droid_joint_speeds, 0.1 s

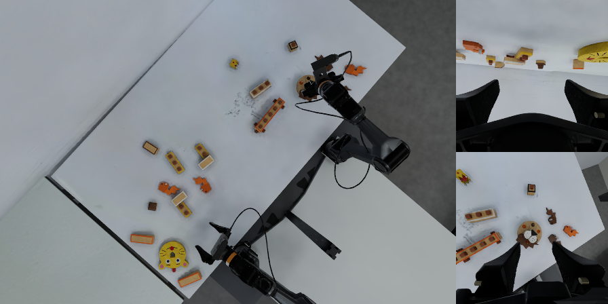R joints -7 66 -61 -18 70 23, 241 -390 185, 22 -31 -93, -43 -88 19, 61. L joints 4 3 0 5 25 -10, 170 319 91, 88 12 -46, -18 98 -8, 100. Camera 284 52 1340, 3 -3 -100, -75 -66 0

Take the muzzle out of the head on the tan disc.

[0.06, -0.01, 0.03, -0.09, 0.01, -0.56, 0.38, 0.00, 0.00, 0.00, 0.00, 0.00, 0.00, 0.00]
